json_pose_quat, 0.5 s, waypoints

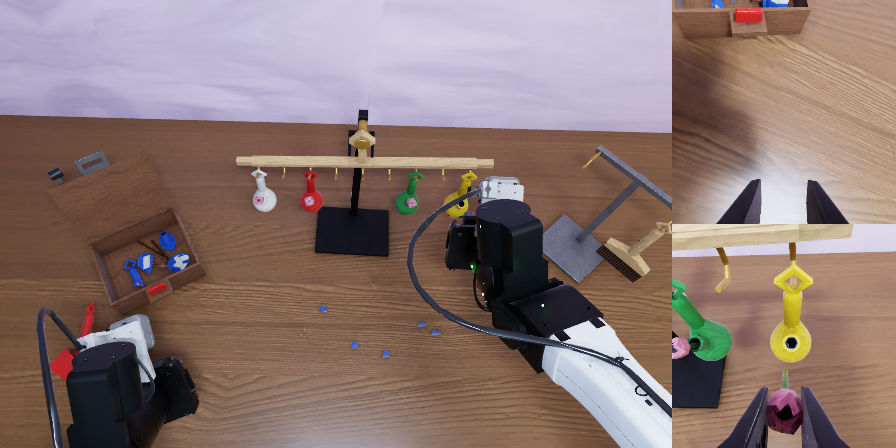R 419 -150 219, 83 -2 -56, -3 -100 0, 16. L 204 273 176, 61 5 -79, 33 -92 20, 25. Camera 66 59 849, 47 -1 -88, 1 -100 2
{"right": {"position": [0.419, -0.150, 0.219], "rotation": [0.006, 0.883, -0.012, 0.468], "gripper": 0.016}, "left": {"position": [0.204, 0.273, 0.176], "rotation": [0.040, 0.926, 0.194, 0.322], "gripper": 0.025}}

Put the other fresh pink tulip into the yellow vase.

{"right": {"position": [0.419, -0.154, 0.216], "rotation": [0.014, 0.886, -0.021, 0.463], "gripper": 0.000}, "left": {"position": [0.207, 0.298, 0.185], "rotation": [-0.026, 0.908, 0.128, 0.398]}}
